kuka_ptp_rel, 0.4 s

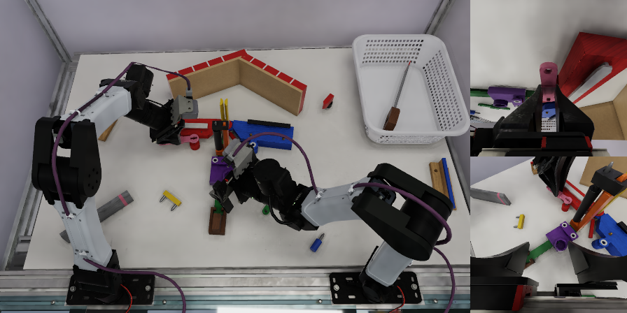R joints 54 94 32 43 0 2, 249 42 70, 55 77 -32, 81 -59 -3, 89. L joints -9 113 82 -46 37 70, 385 168 53, 8 -63 -77, 99 12 1, 18. Camera -177 -14 929, 50 3 -87, 0 -100 -3

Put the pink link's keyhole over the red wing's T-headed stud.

R: GRIP(88.8)
L: PTP_REL {A1 0.12, A2 0.18, A3 -0.29, A4 0.38, A5 0.02, A6 0.12}
L: GRIP(0.0)
